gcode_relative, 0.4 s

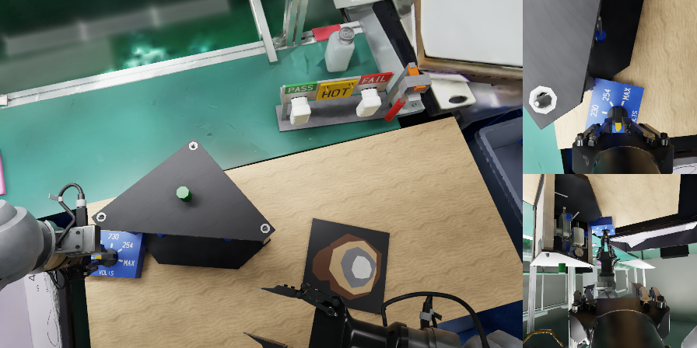R 314 111 268, 0 97 -26, -100 0 0, 59. L 324 442 56, -1 -1 -100, -93 -37 1, 17. Camera 363 114 768, 28 7 -96, 23 -97 0

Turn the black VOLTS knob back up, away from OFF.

T1 G91 G1 X0.0 Y0.0 Z0.0 A0.0 B0.0 C0.0 S59.7
T2 G91 G1 X-1.6 Y-0.5 Z-0.8 A0.0 B0.0 C0.0 S0.0
